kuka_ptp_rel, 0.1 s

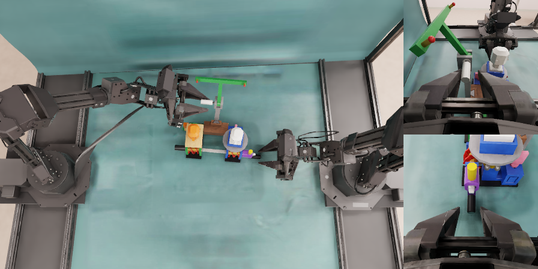R joints -22 3 76 -23 -43 7, 62 -184 32, 5 79 -61, 100 -7 -2, 33. L joints 37 11 32 62 -47 -43, 187 0 175, -8 -97 -22, -100 8 4, 25. Camera -159 -6 1039, 28 2 -96, 1 -100 -1

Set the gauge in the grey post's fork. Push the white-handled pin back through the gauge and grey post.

R: PTP_REL {A1 0.15, A2 0.66, A3 -0.28, A4 0.34, A5 -0.35, A6 -0.23}
R: GRIP(32.8)
L: PTP_REL {A1 0.38, A2 -0.47, A3 0.72, A4 0.17, A5 -0.32, A6 0.11}
L: GRIP(25.6)
